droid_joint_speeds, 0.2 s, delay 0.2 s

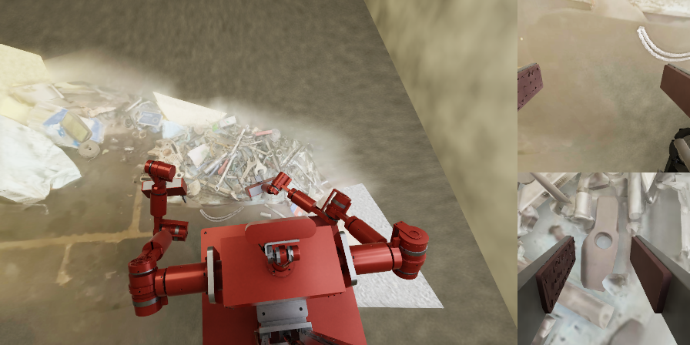R joints 147 -111 -145 -28 22 50 32, 515 32 30, 51 24 -83, 31 -95 -8, 42. L joints -122 -87 104 -109 -15 142 -21, 385 410 222, -5 1 -100, -1 -100 -1, 94. Camera -113 49 1395, 45 -3 -89, -11 -99 -2

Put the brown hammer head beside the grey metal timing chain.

[0.04, -0.07, 0.00, 0.24, 0.05, -0.16, -0.06, 0.56, 0.00, 0.00, 0.00, 0.00, 0.00, 0.00, 0.00, 0.00]
